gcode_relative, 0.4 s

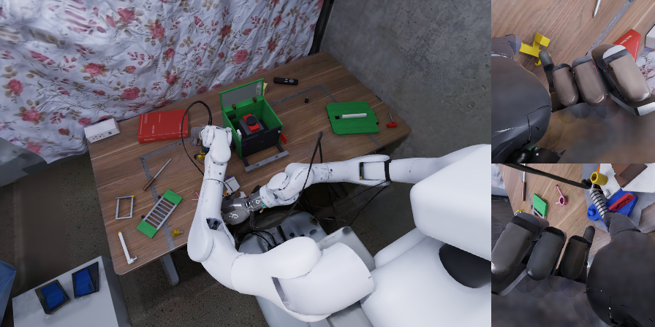R 359 248 54, 73 2 -68, 1 -100 -2, 19, tips -60 -147 230, -60 -175 228, -25 -142 141, -5 -144 132, 11 -151 128. L 627 240 73, -16 40 -90, 97 22 -8, 26, tips -70 146 215, -70 183 219, -35 149 126, -22 154 116, -3 163 109. Camera 30 341 963, 46 -23 -86, -45 -89 0

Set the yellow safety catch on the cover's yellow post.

T1 G91 G1 X-0.3 Y0.3 Z0.1 A0.0 B0.0 C0.0 S21.5
T2 G91 G1 X16.6 Y3.4 Z-7.9 A3.2 B-1.6 C3.1 S29.2
